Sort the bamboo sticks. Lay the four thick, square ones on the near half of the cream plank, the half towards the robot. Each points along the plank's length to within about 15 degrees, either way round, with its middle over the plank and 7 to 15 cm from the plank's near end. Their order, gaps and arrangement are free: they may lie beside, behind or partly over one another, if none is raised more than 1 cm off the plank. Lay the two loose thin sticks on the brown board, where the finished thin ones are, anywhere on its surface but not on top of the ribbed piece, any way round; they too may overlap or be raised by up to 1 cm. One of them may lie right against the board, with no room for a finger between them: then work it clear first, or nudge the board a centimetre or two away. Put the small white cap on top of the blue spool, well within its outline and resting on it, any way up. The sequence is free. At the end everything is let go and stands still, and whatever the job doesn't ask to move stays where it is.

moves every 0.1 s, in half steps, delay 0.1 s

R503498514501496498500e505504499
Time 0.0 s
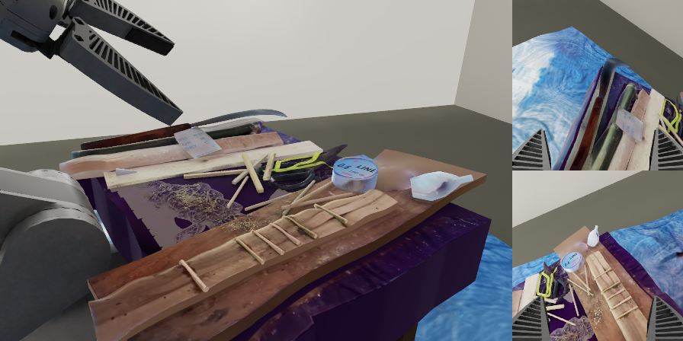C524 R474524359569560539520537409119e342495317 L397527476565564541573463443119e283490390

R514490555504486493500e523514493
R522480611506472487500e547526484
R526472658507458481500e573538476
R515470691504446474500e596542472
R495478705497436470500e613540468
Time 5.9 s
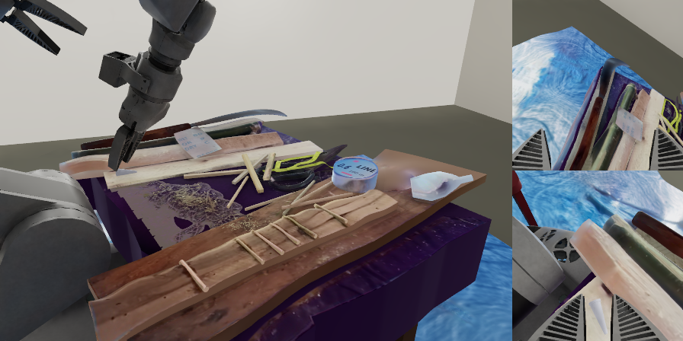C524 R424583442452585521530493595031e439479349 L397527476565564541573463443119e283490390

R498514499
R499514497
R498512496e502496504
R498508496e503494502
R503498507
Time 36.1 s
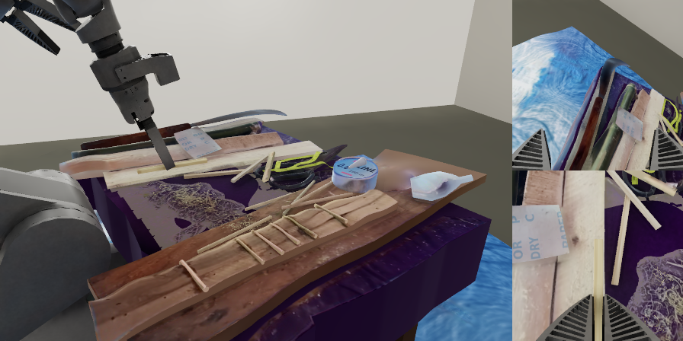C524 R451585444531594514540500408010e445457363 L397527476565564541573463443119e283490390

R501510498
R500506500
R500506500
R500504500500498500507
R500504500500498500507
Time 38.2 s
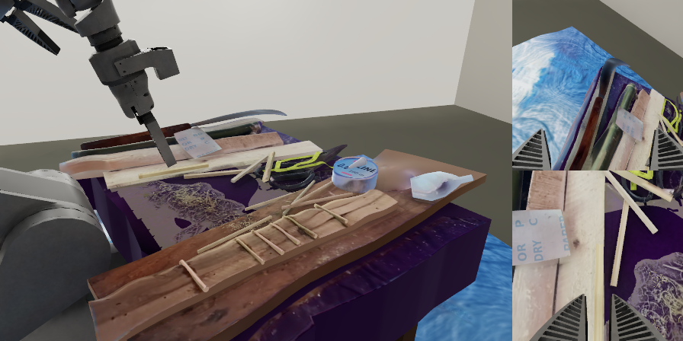C524 R451582444531594514541500409027e446456363 L397527476565564541573463443119e283490390

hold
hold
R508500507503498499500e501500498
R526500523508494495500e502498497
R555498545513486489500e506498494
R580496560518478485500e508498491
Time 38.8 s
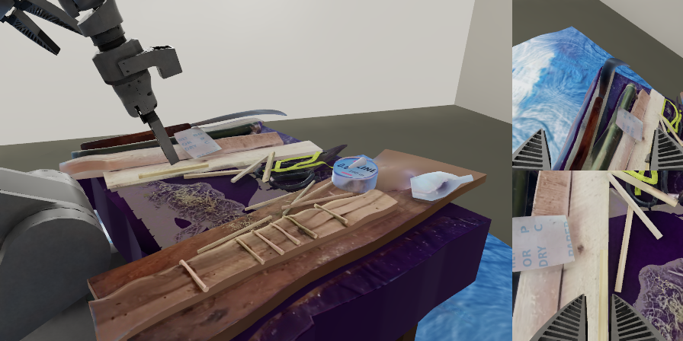C524 R454582447532593518543503410027e447455363 L397527476565564541573463443119e283490390

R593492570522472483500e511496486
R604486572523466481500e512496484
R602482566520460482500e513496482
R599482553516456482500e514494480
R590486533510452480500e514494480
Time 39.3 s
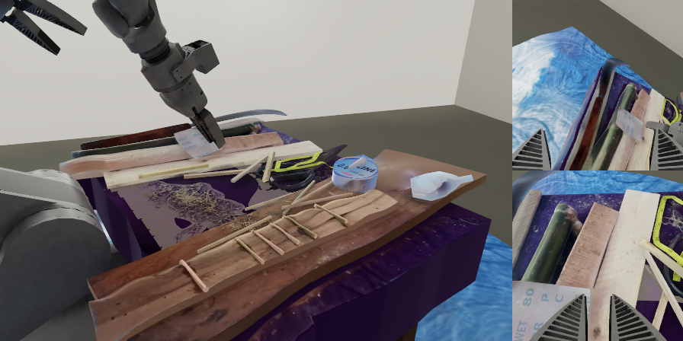C524 R476579466535582545568511428027e449454359 L397527476565564541573463443119e283490390

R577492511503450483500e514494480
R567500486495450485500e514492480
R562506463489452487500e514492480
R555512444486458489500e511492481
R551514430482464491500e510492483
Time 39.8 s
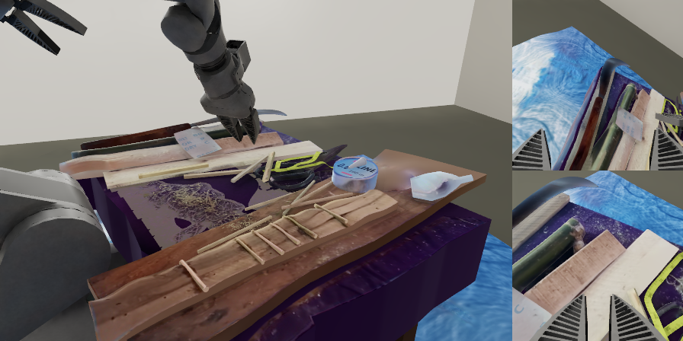C524 R492578465522579557593500464027e452453355 L397527476565564541573463443119e283490390

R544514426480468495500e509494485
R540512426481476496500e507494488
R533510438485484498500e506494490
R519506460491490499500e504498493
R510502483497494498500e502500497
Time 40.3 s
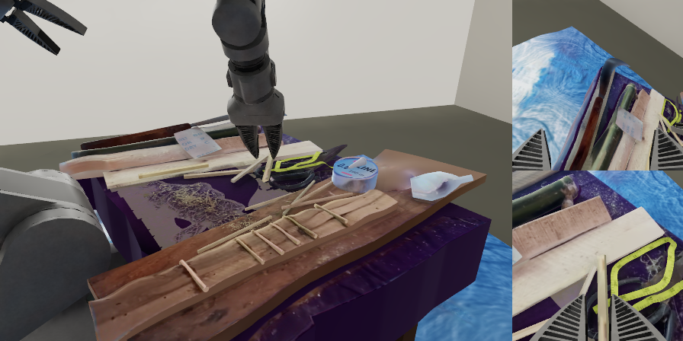C524 R500581451513586550599494485027e454451352 L397527476565564541573463443119e283490390

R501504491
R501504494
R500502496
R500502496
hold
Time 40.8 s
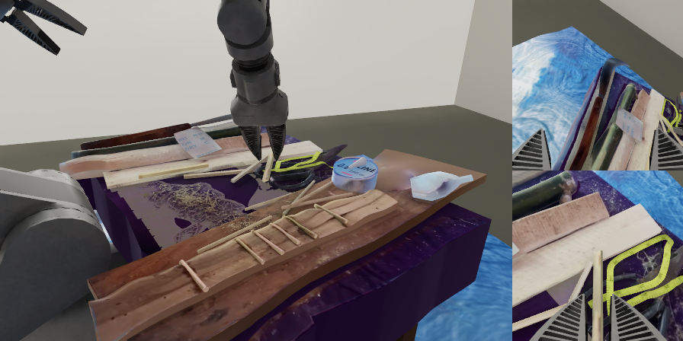C524 R502581449512586549599493487027e454451351 L397527476565564541573463443119e283490390

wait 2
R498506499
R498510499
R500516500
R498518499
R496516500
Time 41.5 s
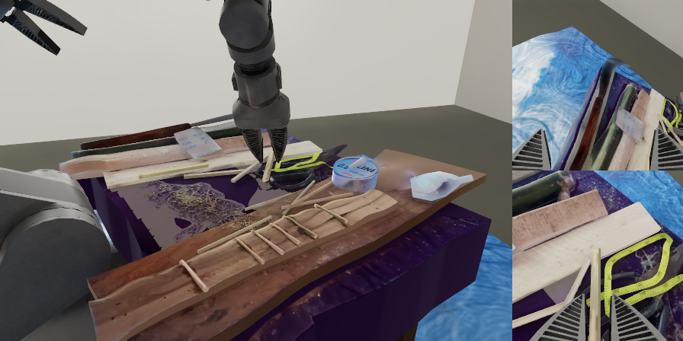C524 R502582448513586549599493487027e454453351 L397527476565564541573463443119e283490390

R496514500
R497514501
R496514500
R495514497
R495514497
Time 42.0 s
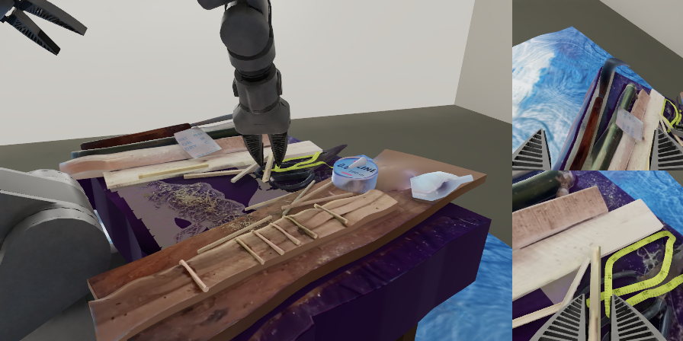C524 R503585449513586550599493487027e452456352 L397527476565564541573463443119e283490390

R497512498
R497510498
R495510497
R495508497
R495506497499502502480
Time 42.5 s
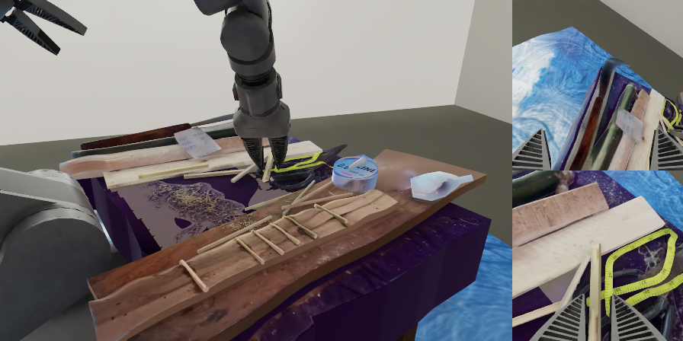C524 R503586448513586550599493487027e451459352 L397527476565564541573463443119e283490390

R497506498499502502480
R496504500499502502492
R494504499
R494504499
R496504500
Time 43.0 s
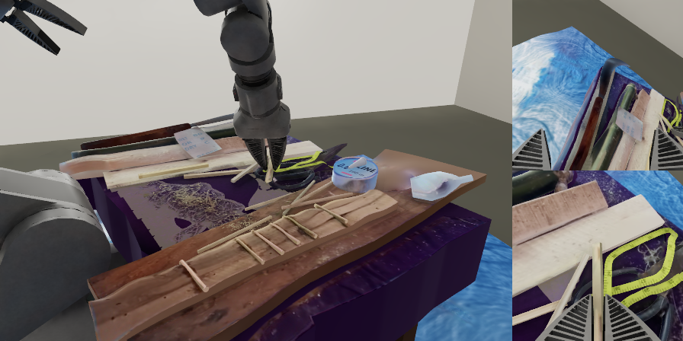C524 R503587448513586549599493487012e451459352 L397527476565564541573463443119e283490390

R496496500500500500504
R494488499
R493482500499500502490
R502476504
R508474502501502498504
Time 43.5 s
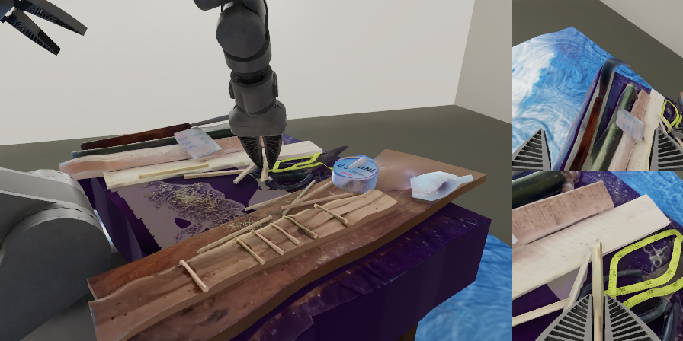C524 R501585448512587549599493488012e453455352 L397527476565564541573463443119e283490390

R506476501
R506480506
R506486509
R506492506502502501490e500506496
R506494506e499508495
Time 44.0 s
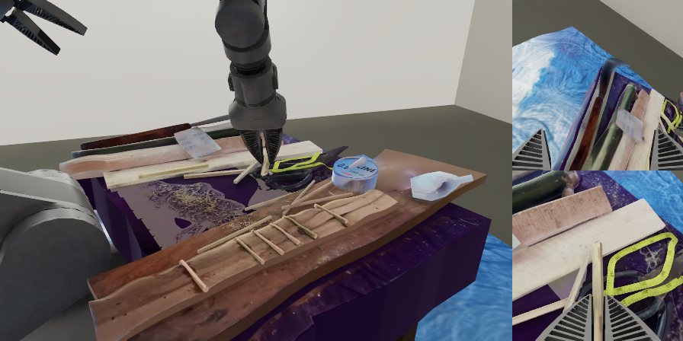C524 R501582448512587548599493487012e455451351 L397527476565564541573463443119e283490390

R507500497500502500504
hold
hold
R503498502
R502498504
